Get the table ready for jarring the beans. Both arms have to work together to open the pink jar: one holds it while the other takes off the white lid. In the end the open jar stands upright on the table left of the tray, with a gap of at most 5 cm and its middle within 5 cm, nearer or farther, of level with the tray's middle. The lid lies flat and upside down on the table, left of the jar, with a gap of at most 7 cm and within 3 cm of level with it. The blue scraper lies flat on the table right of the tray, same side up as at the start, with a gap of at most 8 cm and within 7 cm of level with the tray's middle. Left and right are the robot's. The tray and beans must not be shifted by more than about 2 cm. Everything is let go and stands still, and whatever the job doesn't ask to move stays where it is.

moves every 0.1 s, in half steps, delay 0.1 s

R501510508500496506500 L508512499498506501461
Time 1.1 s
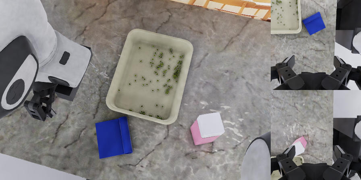C569 R566647269499600500469499405085e529563157 L460648303500600498469498405085e423564192

R503520516500494513500 L514522497499512503461
R507532527501492521500 L525538498497518503465
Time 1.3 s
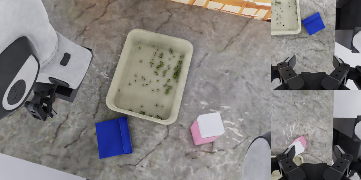C569 R566648270496600500471499404085e530563158 L461649302499600498466498406076e423564192

R509536533502490525500 L527542499497520503474
R505538534503488527500 L527546499497522503483
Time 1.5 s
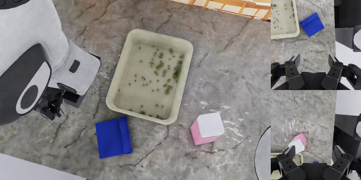C569 R567652272489599500474497403085e533560163 L464653302498600497460496409058e423562195

R505538534503488527500 L529546499497524505492
R506538536503488528500 L528548497497524505500
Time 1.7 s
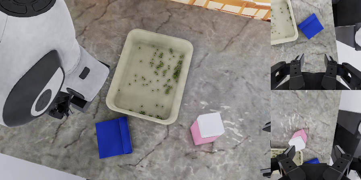C569 R567656276479598500479495402085e537558170 L466658302496600496452495413046e424561198

R508538537503488528500 L531548498497524503500
R508540537503488527500 L530548501497524503500
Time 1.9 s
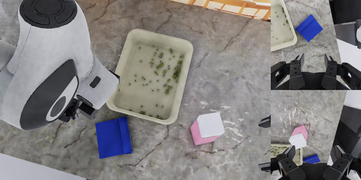C569 R568660279469595500484494401085e541556177 L470663301494600495444493418046e425559202

R506538536501488527500 L529548499497522505500
R506536536501488529500 L531546498497522505500
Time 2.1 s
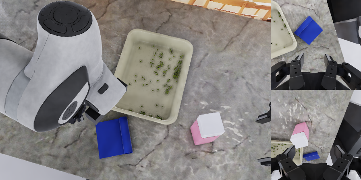C569 R569664282461592499489494401085e545555186 L473668301492600495437491423046e426558207

R510536535501488529500 L529546499497524503500
R510538535503488527500 L529546499497524503500
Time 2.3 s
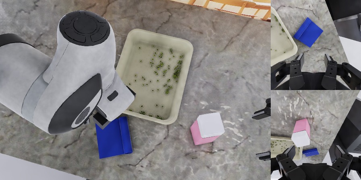C569 R569668286451587497494493400085e548556196 L476673300490599494431489429046e428557211

R506538536503488527500 L529548499497524505500
R506538538503488528500 L531548498497524505500
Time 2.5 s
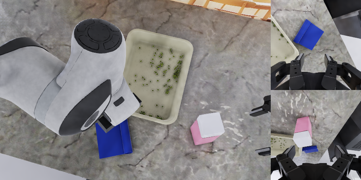C569 R570673289443582495499494400085e551557206 L479678300488599494424487436046e431556216

R510538537501488529500 L532546500495522504500
R512538536501488529500 L530546501495522504500
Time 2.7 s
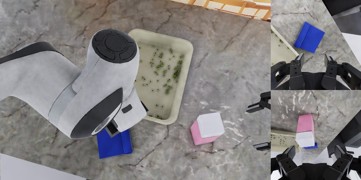C569 R570677292435576493504495400085e553561216 L482683299486599494419485443046e434555221

R510536535501488527500 L530546501497524503500
R510534535503488527500 L532546500497524505500
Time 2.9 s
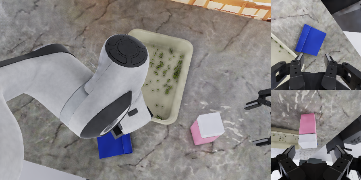C569 R571681296428569490509496401085e557566227 L485688299484598493415483451046e437555226

R509534533502488525500 L529546499497524505500
R508526529501492521500 L532546500497524505500
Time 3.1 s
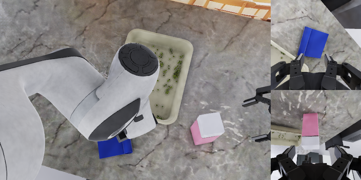C569 R572685299423562488514497401085e560571235 L488692299482598494411481459046e441556231

R508520523501494516500 L530544501497520503500
R503508514501496510500 L517528501496512501500
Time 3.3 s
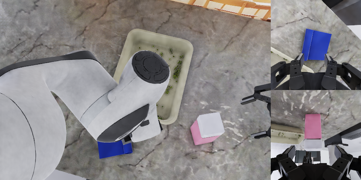C569 R573688301419557485517499401085e564577241 L491697298480598495408479467046e445556236

R502500506 L514522504498510501500
L513520502499512503500
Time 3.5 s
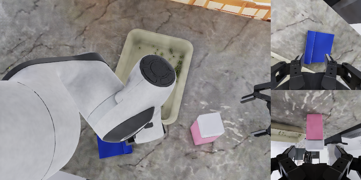C569 R573689302418554485518499402085e565579243 L493700298479598494407478471046e447557240

L515524499499512503500
L515520499499508503500
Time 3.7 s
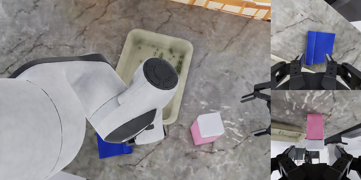C569 R573689303418554485518500402085e565579243 L494702298478597495406477476046e449558241

L507508502
L504508501500504500500
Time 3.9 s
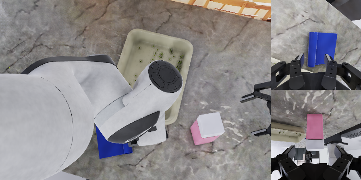C569 R573689303417554485518500402085e565579243 L495704298477597495405477478046e450558243

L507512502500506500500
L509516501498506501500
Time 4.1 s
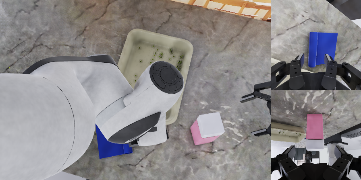C569 R573689303417554485518500402085e565579243 L495704298477597496405477480046e451559244

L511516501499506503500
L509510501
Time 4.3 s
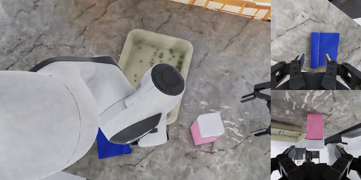C569 R573689303417554485518500402085e565579243 L496706298477597496404476482046e452559245

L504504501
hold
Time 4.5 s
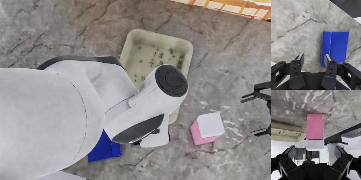C569 R573689303417554485518500402085e565579243 L497707298476597496404476483046e453560246

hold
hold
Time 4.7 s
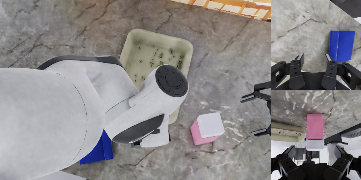C569 R573689303417554485518500402085e565579243 L497707298476597496404476483046e453560246

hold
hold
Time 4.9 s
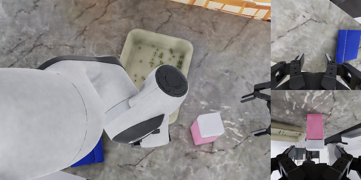C569 R573689303417554485518500402085e565579243 L497707298476597496404476483046e453560246

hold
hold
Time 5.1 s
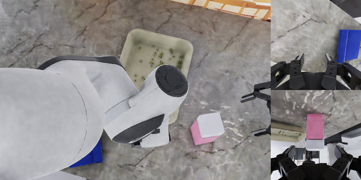C569 R573689303417554485518500402085e565579243 L497707298476597496404476483046e453560246

L465500497e487494487
L398498484501502502500e455482460
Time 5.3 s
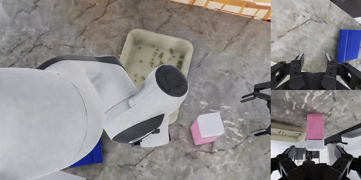C569 R573689303417554485518500402085e565579243 L496707298476597496405475483046e452559246

L349498460e423474435
L380500451501500496500e427480438
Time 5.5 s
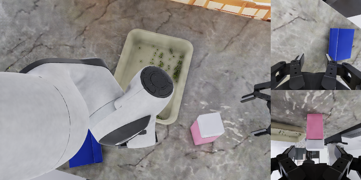C569 R573689303417554485518500402085e565579243 L484707296474596496405474484046e448558242

L458502470e463492472
L504500499
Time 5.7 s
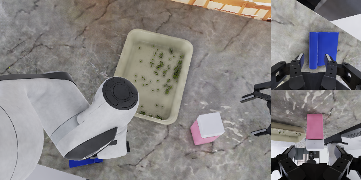C569 R573689303417554485518500402085e565579243 L473707291476597496404476483046e441556237

L508500506
hold
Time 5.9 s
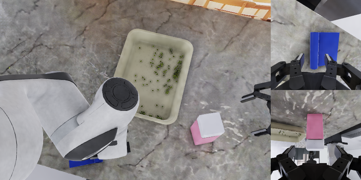C569 R573689303417554485518500402085e565579243 L474707292476597496404476484046e441556237

hold
hold
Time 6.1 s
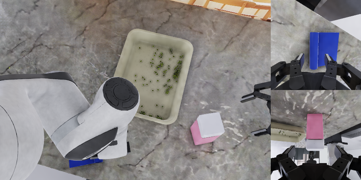C569 R573689303417554485518500402085e565579243 L474707291476597496404476484046e441556237

hold
R491512497 L499514498
R480524496 L497528499
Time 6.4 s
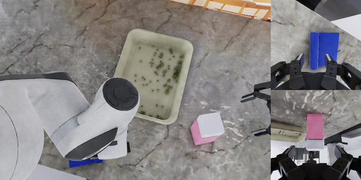C569 R573689303417554485518499402085e565579243 L474707291476597496404476484046e441556237

R471536495 L491546499
R467540496 L490550501
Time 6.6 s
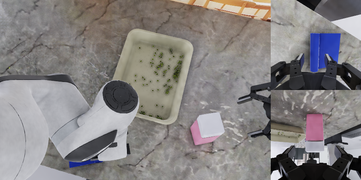C569 R571691302417554484518499402085e565579243 L473710291476597496404476484046e444557240

R466538494 L490544501
R468538494 L492536503
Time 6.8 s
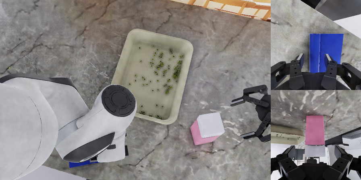C569 R567695302417554484518499402085e564580244 L472715290476597495404476484046e447558245

R466536492 L495518504
R466532494 L497506505
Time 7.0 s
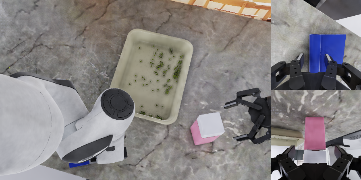C569 R564699301417554484518499402085e563580245 L472719290476597495404476484046e449559248

R477518495
R482514496
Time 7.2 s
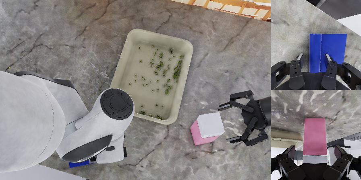C569 R560702301417554484518499402085e563581246 L472719291476597496404476483046e450559248

R482512496
R477516495
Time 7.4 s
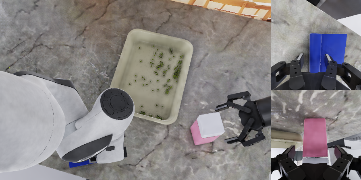C569 R559703300417554484518499402085e562581246 L472719291476597496404476483046e450559248

R480514496
R487508498
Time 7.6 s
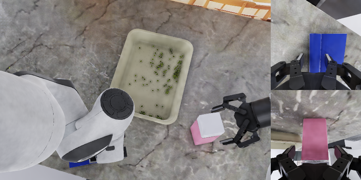C569 R556705300417554484518499402085e561581246 L472719291476597496404476484046e450559248

R488508496
R488510496
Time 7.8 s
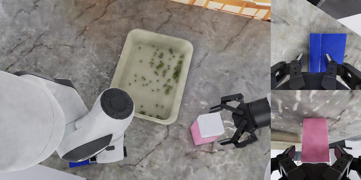C569 R555705300417554484518499402085e561581246 L472719291476597496404476484046e450559248

R486510496
R489508497
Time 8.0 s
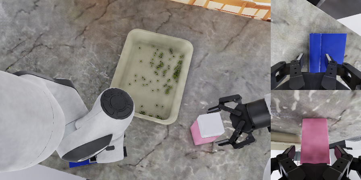C569 R554706299417554484518499402085e561581247 L471719291476597496404476484046e450559248

R493506498
R497504497
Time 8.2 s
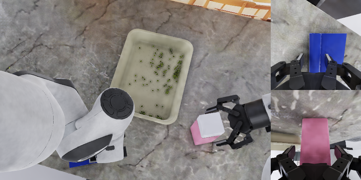C569 R553707299417554484518499402085e560581247 L471719291476597496404476484046e450559248

R499502498
hold
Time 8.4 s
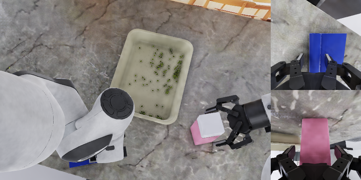C569 R553707299417554484518499402085e560581247 L471719291476597496404476484046e449559248

R499500498501500497460 L500500500500500500460
R499500498501500497460 L500500500500500500460
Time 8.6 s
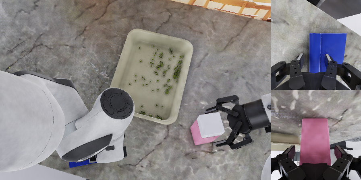C569 R553707299417554484518499402083e560581247 L471719291476597496404476484044e449559248

R499500498502500499460 L500500500500500500460
R500500500500500500460 L500500500500500500467
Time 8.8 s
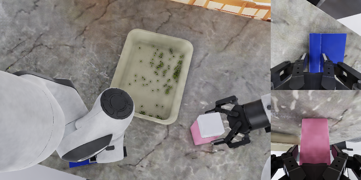C569 R553707299418555485518500402068e560580246 L471719291476597496404476484029e449559248

R502502499500500500460 L502504499500500500475
R502500499500500500460 L501504497500500500475
